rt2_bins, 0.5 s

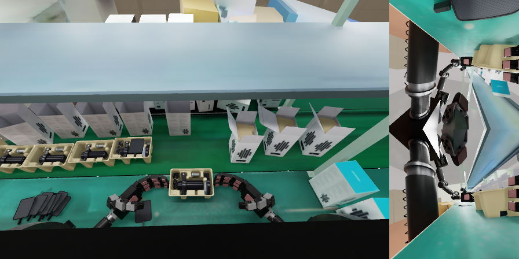R 318 -193 138, 33 57 75, 27 70 -66, 117, tips -38 85 166, 67 210 227, 65 236 200, 61 256 169. L 324 192 136, 27 -56 78, -29 73 62, 117, tips -32 -93 163, 55 -217 211, 49 -243 185, 48 -262 153. Base. Camera 114 -1 938, 61 -2 -79, -3 -100 1

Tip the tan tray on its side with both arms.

0 128 132 126 128 129 127 0 128 128 128 128 128 128 128 128 128 128 128 128 128 124 127 128 128 128 10 128 128 128 128 128 128 129 130 126 128 128 128 128 128 128
